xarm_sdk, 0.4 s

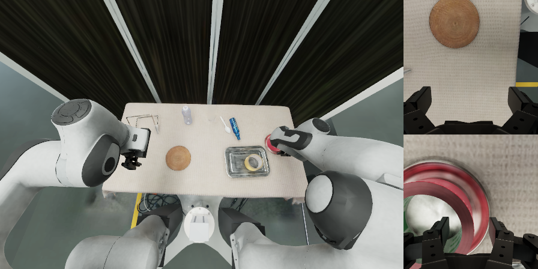R 477 -447 43, 0 0 -100, -100 -3 0, 46. L 333 260 306, 1 0 -100, -100 -1 -1, 85. Camera 205 2 864, 38 3 -93, 7 -100 0
right.set_servo_cartesian([477.1, -447.1, 43.2, 179.9, 0.1, -88.4])
right.set_gripper_position(458)
left.set_servo_cartesian([333.4, 260.1, 306.0, -179.5, -0.1, -89.2])
left.set_gripper_position(849)

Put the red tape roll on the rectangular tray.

right.set_servo_cartesian([478.7, -449.2, 35.1, 179.8, -0.3, -88.4])
right.set_gripper_position(460)
